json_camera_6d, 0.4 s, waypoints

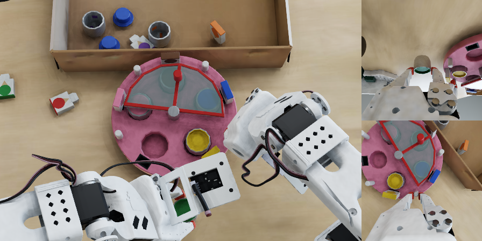R 66 1 714, -24 1 97, 61 -77 16, 8. L 2 96 670, 51 18 84, -30 -88 38, 28. Camera 700, 1 -42 -91
{"right": {"position": [0.066, 0.001, 0.714], "rotation": [-0.754, -0.632, -0.177, 0.612, -0.775, 0.160], "gripper": 0.008}, "left": {"position": [0.002, 0.096, 0.670], "rotation": [-0.804, 0.447, 0.393, -0.302, -0.875, 0.377], "gripper": 0.028}}

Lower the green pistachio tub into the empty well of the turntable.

{"right": {"position": [0.064, 0.004, 0.714], "rotation": [-0.754, -0.632, -0.177, 0.611, -0.775, 0.160], "gripper": 0.000}, "left": {"position": [-0.026, 0.033, 0.679], "rotation": [-0.733, 0.508, 0.452, -0.444, -0.861, 0.247], "gripper": 0.017}}
